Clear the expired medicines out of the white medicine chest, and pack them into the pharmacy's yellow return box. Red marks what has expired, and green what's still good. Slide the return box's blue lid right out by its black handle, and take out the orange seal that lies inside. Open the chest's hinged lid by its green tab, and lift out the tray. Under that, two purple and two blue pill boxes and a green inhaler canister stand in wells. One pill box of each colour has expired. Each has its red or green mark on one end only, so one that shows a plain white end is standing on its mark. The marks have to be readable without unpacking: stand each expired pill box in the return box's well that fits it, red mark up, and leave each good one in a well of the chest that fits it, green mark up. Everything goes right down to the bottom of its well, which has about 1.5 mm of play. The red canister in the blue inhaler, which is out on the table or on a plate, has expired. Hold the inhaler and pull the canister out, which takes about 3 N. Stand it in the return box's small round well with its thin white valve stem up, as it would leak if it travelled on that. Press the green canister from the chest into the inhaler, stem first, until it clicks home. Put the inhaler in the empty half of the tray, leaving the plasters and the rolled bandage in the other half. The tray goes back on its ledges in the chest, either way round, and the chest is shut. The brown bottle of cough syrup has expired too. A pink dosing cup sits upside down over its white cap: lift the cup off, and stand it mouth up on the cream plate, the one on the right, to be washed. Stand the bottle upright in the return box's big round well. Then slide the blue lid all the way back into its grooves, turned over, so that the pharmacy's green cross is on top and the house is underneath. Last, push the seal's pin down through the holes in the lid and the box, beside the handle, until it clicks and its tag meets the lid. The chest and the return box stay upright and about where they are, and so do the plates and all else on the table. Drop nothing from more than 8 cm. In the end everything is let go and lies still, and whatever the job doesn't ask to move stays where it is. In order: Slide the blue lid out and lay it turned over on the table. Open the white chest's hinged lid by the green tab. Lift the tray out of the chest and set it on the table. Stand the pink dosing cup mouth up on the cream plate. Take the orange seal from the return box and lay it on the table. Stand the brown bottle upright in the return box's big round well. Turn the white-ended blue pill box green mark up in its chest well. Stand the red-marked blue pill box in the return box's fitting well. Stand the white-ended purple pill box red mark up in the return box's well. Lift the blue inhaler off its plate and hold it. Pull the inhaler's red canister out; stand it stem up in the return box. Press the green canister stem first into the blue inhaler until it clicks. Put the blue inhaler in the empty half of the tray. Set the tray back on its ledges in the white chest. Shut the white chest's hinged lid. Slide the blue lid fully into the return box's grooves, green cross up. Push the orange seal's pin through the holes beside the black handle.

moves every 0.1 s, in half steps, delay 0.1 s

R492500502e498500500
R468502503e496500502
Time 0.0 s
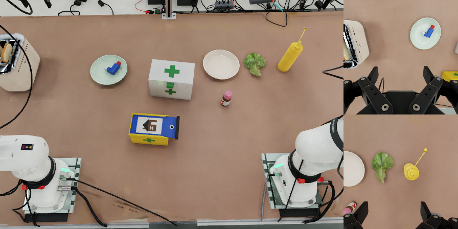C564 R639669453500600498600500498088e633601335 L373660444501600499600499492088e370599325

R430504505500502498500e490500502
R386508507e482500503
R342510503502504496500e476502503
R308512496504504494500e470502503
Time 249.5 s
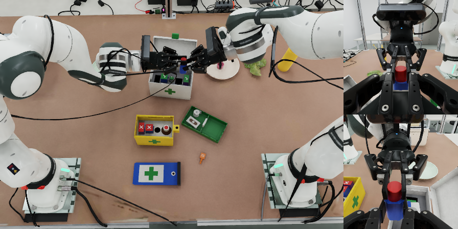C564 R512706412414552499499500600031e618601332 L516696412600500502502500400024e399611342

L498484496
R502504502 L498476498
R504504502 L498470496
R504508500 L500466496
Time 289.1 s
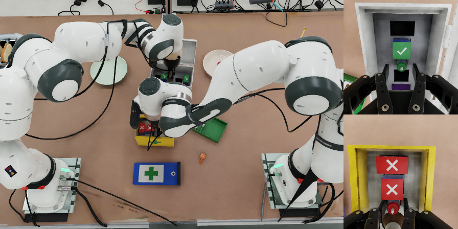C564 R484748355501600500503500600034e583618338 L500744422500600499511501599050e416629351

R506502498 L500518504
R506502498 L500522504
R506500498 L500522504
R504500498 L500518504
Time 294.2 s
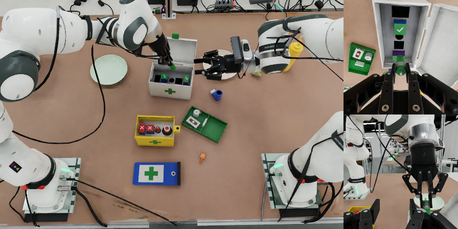C564 R521696405400507498498504600055e623601333 L499713422543590501506496600023e397609340

R445494566509502516500 L479456473500498448490
R452492548510502510500 L479454473500498448490
R460486536512502509500 L481452473500498448490
R473484531512502509500 L485450475500498446490
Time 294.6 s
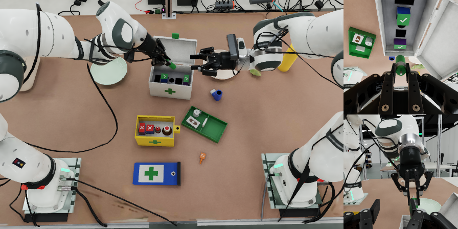C564 R517697410400504497497505600055e616603339 L496710420566575501503496600023e391606337

R479482531510502508500 L487448477500498446490
R481484529510504508500 L491444476498500444490
R481484529510504508500 L495438476499502442490
R483490523508502506500 L497434478499502440490
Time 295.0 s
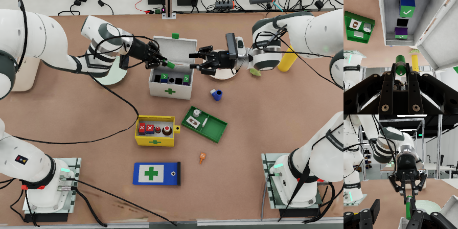C564 R516695412400502498498502600055e615604340 L494708418583556502500497600023e387605336

R487498515506500504500 L497432480499500440490
R492502510 L497430484501500440490
R498504506 L495428488501498438490
L494430492501498438490
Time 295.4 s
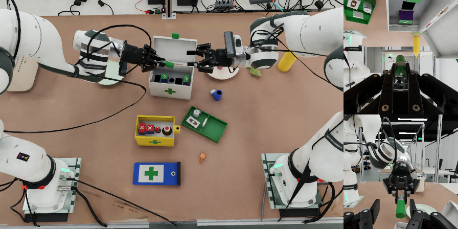C564 R514696414400500498498500600055e613605341 L492703414596529500500500600023e384605338

R504496500 L496434496501498440490
R504494500 L504442502502498448490
R504494498 L514450509504496456490
R502494496 L523456515503496466490
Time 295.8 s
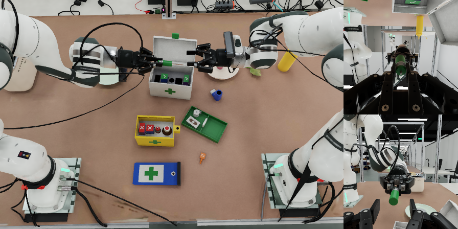C564 R514696414400500498498500600055e613605342 L490700412599511500500502600023e383606340

R502494496 L527460517505496476490
R502494496 L531460517505496480490
R502494496 L535458520505496482490
R502494496 L537458518505498484490
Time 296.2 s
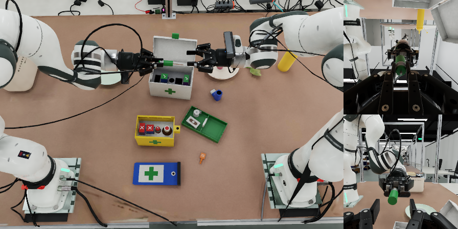C564 R514696414400500498498500600055e613605342 L492700411600507500500502600023e384607342

R502496496 L535460520505498484490
R502496496 L531462523505498486490
R502498496 L527464523505496486490
R502500496 L525466523505496486490
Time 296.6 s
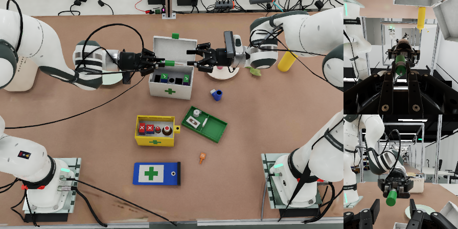C564 R514695414400500498498499600055e613605341 L493699411600506500500502600023e384607342

R502502496 L525466523505496486490
R502504496 L525466523505496486490
R502504496 L521470519505498488490
R502502498 L513480513504500492490
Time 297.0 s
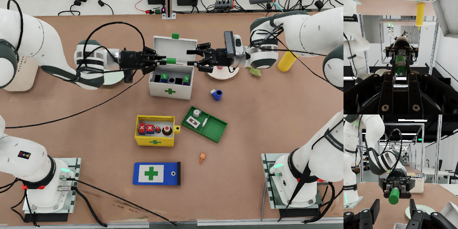C564 R514695414400500498498500600055e613605341 L495696413600502501499501600023e384607343

L506490508
L500496504
hold
L494500498
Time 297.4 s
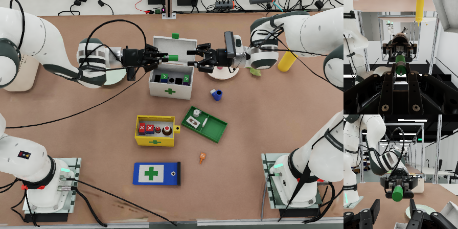C564 R515695414400499498498500600055e613605341 L497695414600500501499500600023e384608344

L494500498
L494500498
L496500498
L496500498
L496500496
L498500496
L498500496
R484500499 L498500496
R470500501498502496500 L498500494
R456500502 L498500496
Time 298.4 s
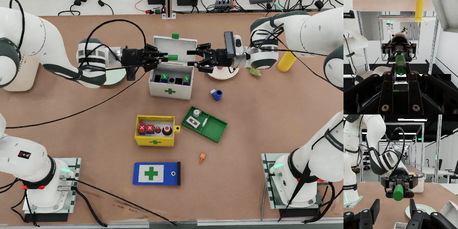C564 R514695413400501498498500600055e613605341 L496695414600500501499500600023e384608344

R448498506 L498500496
R454496508 L498500496
R455498512500502498500 L498500496
R461502514 L498498496
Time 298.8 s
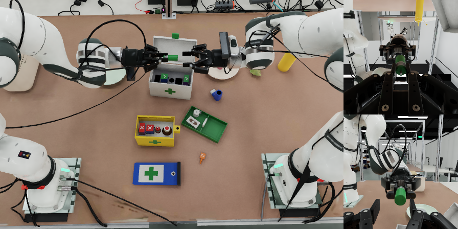C564 R509695412400502498498500600055e613605340 L496695414600500501499500600023e384608344

R463502514
R467504515
R467506515
R465508514
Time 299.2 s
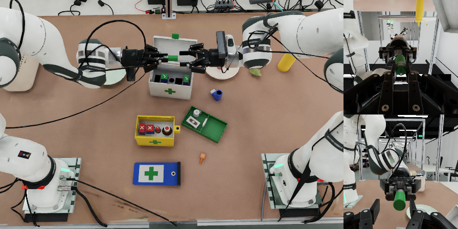C564 R506694412400503499499499600055e612605340 L496695414600500501499500600023e384608344

R463510514
R463512514
R469514515
R473514517
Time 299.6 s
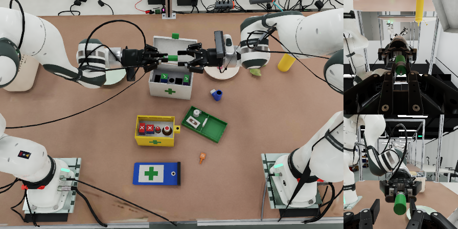C564 R504693412400503499499499600055e612605339 L496695414600500501499500600023e384608344

R477516517
R477516517
R477516517
R477516517
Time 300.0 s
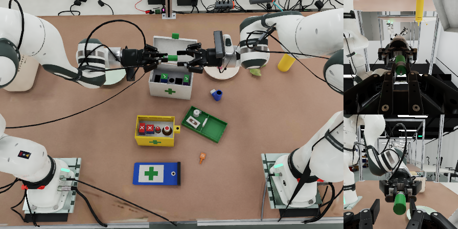C564 R504693412400503499499499600055e611605340 L496695413600500501499499600023e384608344

R479514515
R485512511
R494506508
hold
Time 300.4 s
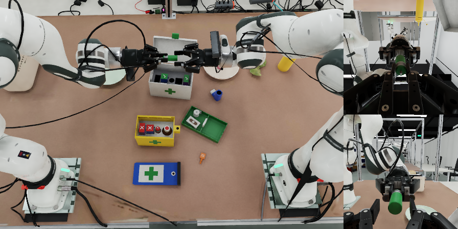C564 R501696414400503499499500600055e608606341 L496695413600500501499499600023e384608343

R506494500
R506490498
R506492496
R504492494
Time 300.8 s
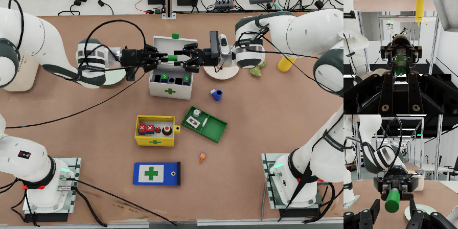C564 R501696415400504500500500600055e607607342 L496695413600500501499499600023e384608343

R504492492
R504492492
R504492494
R504494494
R504496494
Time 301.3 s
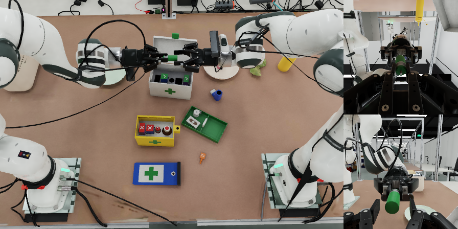C564 R501696415400503499499500600055e608607342 L496695413600500501499499600023e384608343

R504498494
R504500494
R504500496
hold
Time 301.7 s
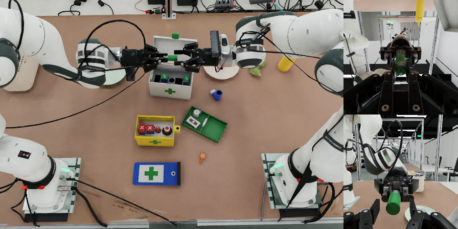C564 R501695414400503500500500600055e608606341 L496695413600500501499499600023e384608343

hold
hold
hold
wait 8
R500502500500500500460
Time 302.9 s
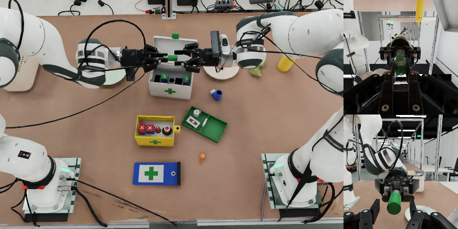C564 R501695414400503500500500600054e608606341 L496695413600500501499499600023e384608343

R500502500500500500460
R500502500500500500460
R500502500500500500464
R500500500500500500476
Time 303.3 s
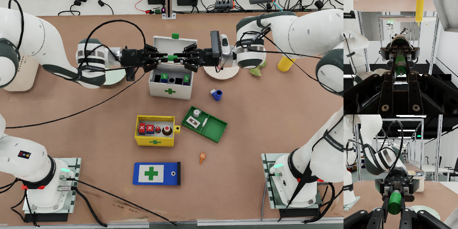C564 R501695414400503500500500600024e608606341 L496695413600500501499499600023e384608343

R500500500500500500476
R500500500500500500476
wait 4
L500502502498500500527
L500502502498500500527
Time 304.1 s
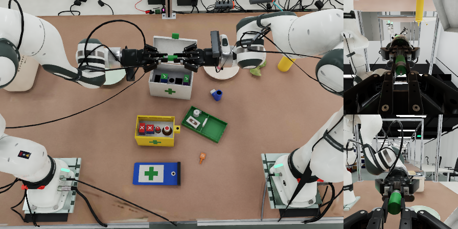C564 R501695414400503500500500600024e608606341 L496695413600500501499499600023e384608343

L500502502498500500527
L500500502500500500518
L500500502502500500505
hold
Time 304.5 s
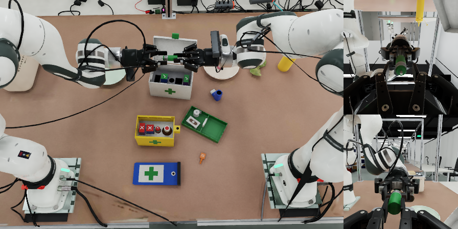C564 R501695414400503500500500600024e608606341 L496695413600500501499501600050e384608343

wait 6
R518500501 L476502501
R536500500 L450502500
R544504498504500492490 L424500499
R548506494507500484490 L406496492502498500500
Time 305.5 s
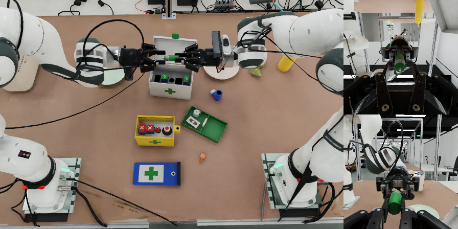C564 R504697415400504500500501600024e610606341 L492696416600502501499499600050e383607343

R553508488513498471490 L407492486506500506500
R555514486518498461490 L417486480511500513500
R559514485518496453490 L427478479519502523500
R561514483518496451490 L431476479525502531500
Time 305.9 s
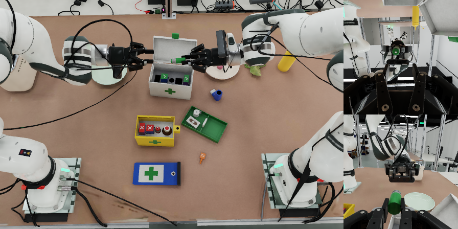C564 R513701414403524499497492600024e616603336 L478697417600509500500493600050e379605339

R559514481518496449490 L431478483528502537500
R557516480518494449490 L429478487530504541500
R555520480516492449490 L427480487528504541500
R555520484516492451490 L426482489528506541500
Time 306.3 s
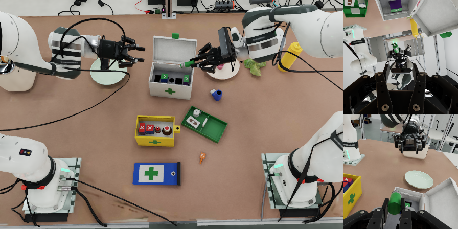C564 R522704412412547499491485598024e623600331 L470695418596528500506478597050e377601330

R555522486516492451490 L426486489526508541500
R555522488516492451490 L428488489526508541500
R555522488516492449490 L428488489524510541500
R555520488516490451490 L430488491524512541500
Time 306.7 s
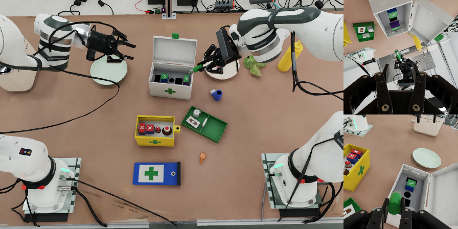C564 R531709410428569498480482596024e627599327 L459694419587549500519465592050e376599320

R554518490514490451490 L432486493524514541500
R558518495514488453490 L434486497522516539500
R558518497514488453490 L436484499522516539500
R558518499514488453490 L436484501520518539500
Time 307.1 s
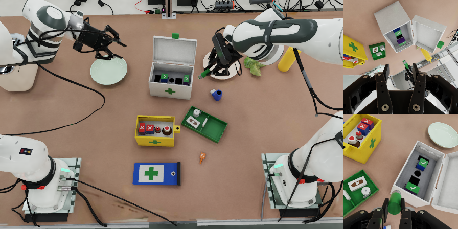C564 R540714408450586498466483593024e629598324 L448693420574567500537460584050e375598314

R556516496512488452490 L438484501518520539500
R554516492508486452490 L440484503518520539500
R556516492506484452490 L440484501516522539500
R554514496506484452490 L442484499514524539500
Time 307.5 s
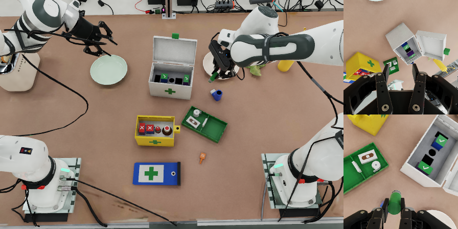C564 R550719406475597499455489589024e629598323 L437692422557582502555460573050e375598311

R546516502504486456490 L442484497512526539500
R536520508504488462490 L442484493508528538500
R519536513503492472490 L440484493506528538500
R507552518503494480490 L440486493504528540500
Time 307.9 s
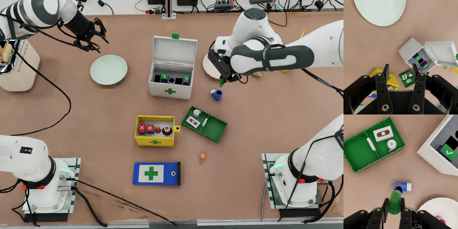C564 R559723404496600499446499584024e627599324 L425690424535594502575470559050e375598310

R497566520503498488490 L442486491504528538500
R489568522502500494490 L450488492501526534500
R485558523 L460490490499520528500
R485538521 L466492491497518524500
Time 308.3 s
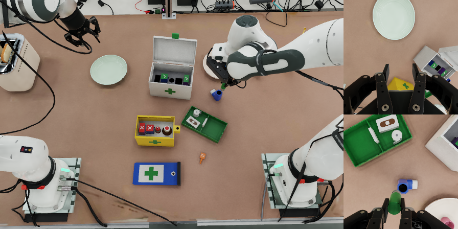C564 R560731404500600498446502584024e623599327 L418689425519598503585482549050e375598310

R485518519 L470496491497518522500
R483504517 L474498491495516518500
R483498517 L478498491495516516500
R483498517 L482500491493514512500
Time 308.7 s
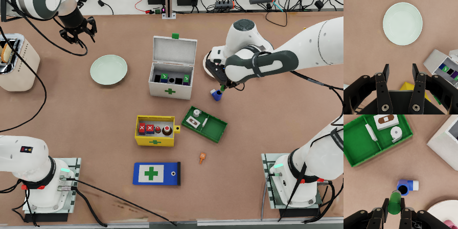C564 R560734404500600498446502584024e621600329 L413687426508600503590492543050e375598310

R483498517 L484502491493514512500
R487500515 L484502493493512512500
R491500514 L484502493493514512500
R494502510 L488502493492512510500
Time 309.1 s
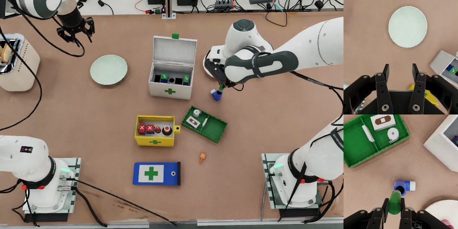C564 R559733405499600500446500584024e621600329 L410687426502600504592496539050e375598310

R496504508 L494504494492510506500
R498504504 L500506494492506502500
L502508494492506502500
L502508494492504502500
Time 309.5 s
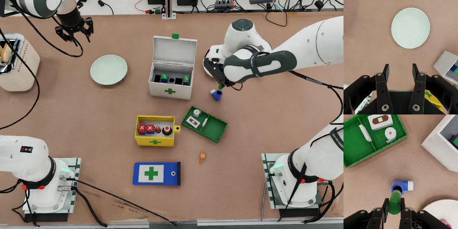C564 R558734406500600500446500584024e620600330 L409686426500600504593498537050e375598310

L504508494492504502500
L504506496494504500500
L504506500
hold
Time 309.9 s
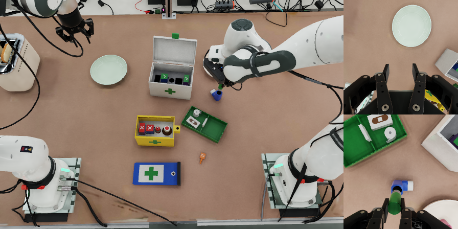C564 R558734407500600500446500584024e620600330 L409687425500600501594500535050e376598311

hold
hold
hold
L500498498
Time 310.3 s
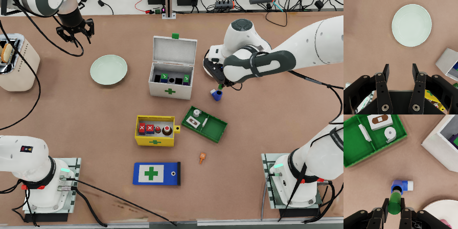C564 R558734407500600500446500584024e620600330 L409688425500600500594500535050e376598312

L500498496
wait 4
R502508500500500498490
R504514500500500496490
R504520500
R502526498
R502530498
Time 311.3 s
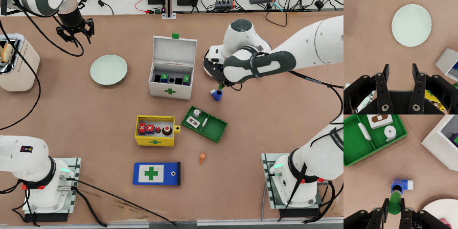C564 R558734407501600500446500584024e620600331 L409688425500600500594500535050e376598312

R500534498
R500536500
R502530498
R502524498
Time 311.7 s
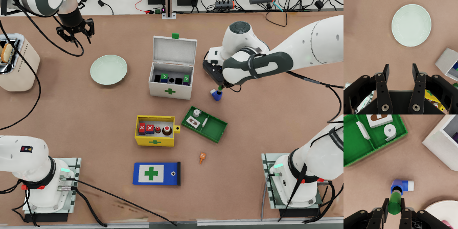C564 R558738407501600500446501584024e618601332 L409687425500600500594500535050e376598312

R502518498
R502514498
R502512498
R502512498
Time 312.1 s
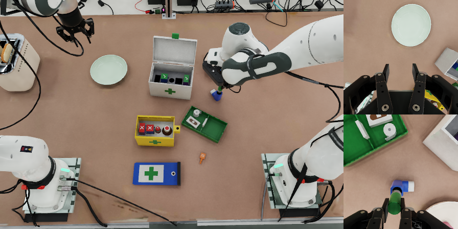C564 R558738407501600500446501584024e618601333 L409687425500600500594500535050e376598311

R502512498
R502510498
R500506498
hold
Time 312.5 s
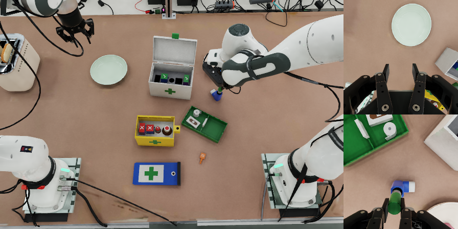C564 R559740407502600500446501584024e617601333 L409687425500600500594500535050e376598311

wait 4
R500504500
R500510500
R500510500
R502510500
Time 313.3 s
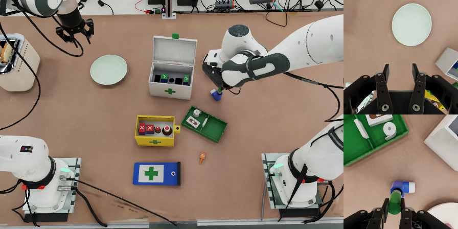C564 R558740407501600500446501584024e617602333 L409687425500600500594500535050e376598311

R500508500
R500506500
hold
hold
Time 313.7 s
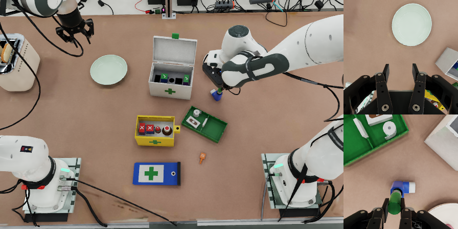C564 R558741407502600500446501584024e617602334 L409687425500600500594500535050e376598311

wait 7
R500500502
hold
hold
hold
hold
R498502502
R498504502
R498504502
hold
hold
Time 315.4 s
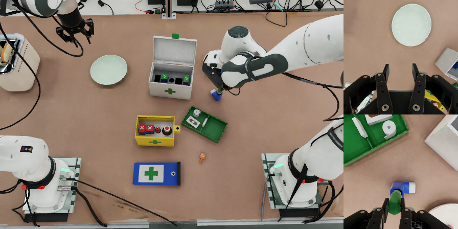C564 R559742407502600500446501584024e616602334 L409687425500600500594500535050e376598311

hold
hold
hold
hold
R498500502
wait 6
R502506498498500502490
R502512498
R502518498
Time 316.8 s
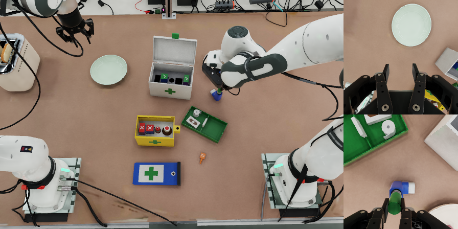C564 R558742407502600500446501584024e615602335 L409687425500600500594500535050e376598311

R502516498
R500512498
R500506496
hold
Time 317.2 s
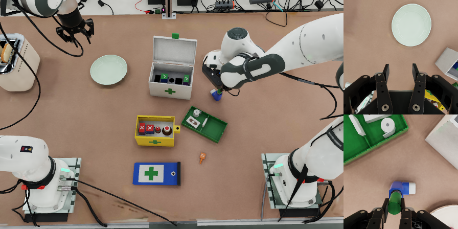C564 R559745407502600500446501584024e615603336 L409687425500600500594500535050e376598311

hold
hold
hold
hold
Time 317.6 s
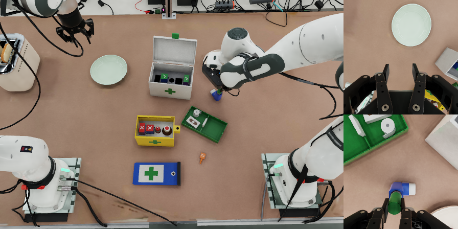C564 R558745407501600499446501584024e615603336 L409687425500600500594500535050e376598311

hold
hold
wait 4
R502508498
R504516498
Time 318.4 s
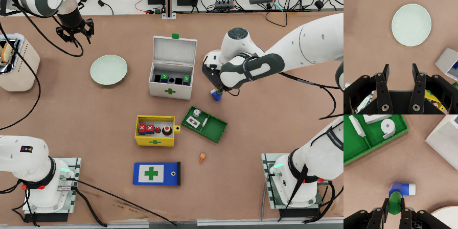C564 R558745407501600499446501584024e614603336 L409687425500600500594500535050e376598311

R502524498
R502530500
R500530502
R500530502
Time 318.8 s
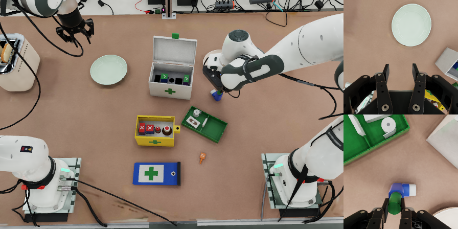C564 R559747407500600500446500584024e614603337 L409687425500600500594500535050e376598311

R498528502
R498524502
R498524502
R498524502
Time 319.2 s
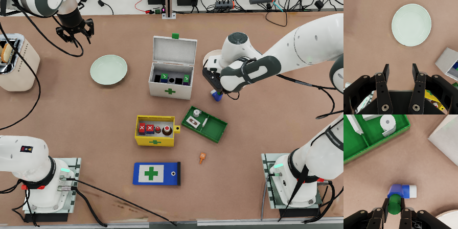C564 R559750407500600500446500584024e612604339 L409687425500600500594500535050e376598311

R498524502
R498520502
R498514502
R498514502
